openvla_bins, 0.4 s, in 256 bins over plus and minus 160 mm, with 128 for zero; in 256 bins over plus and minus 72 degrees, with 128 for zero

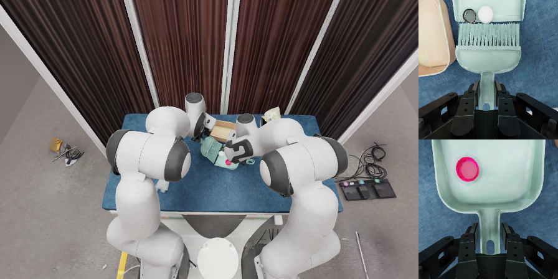R 191 107 1250, 12 60 79, 43 -75 50, 33. L -51 -9 1251, 3 49 87, -39 81 -44, 21. Camera 1165, 0 -54 -84

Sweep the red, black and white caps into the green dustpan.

128 128 128 128 128 128 0 128 128 128 128 128 128 0
